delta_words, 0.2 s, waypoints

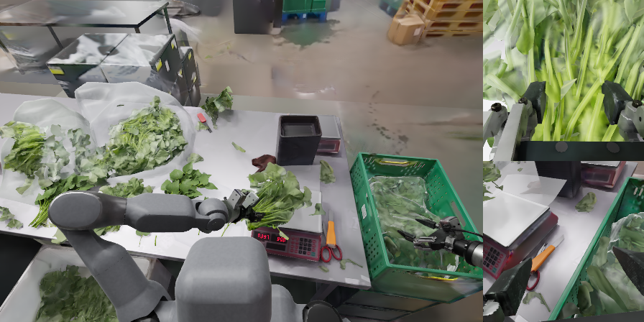R 547 775 374, -37 58 73, 89 0 46, 88. L 54 867 497, 56 69 45, 63 0 -78, 49. Camera 1065, -2 75 66, 100 3 0

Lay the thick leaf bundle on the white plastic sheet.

L right 29 down 10 near 21 cw 2 tipleft 1 close 42
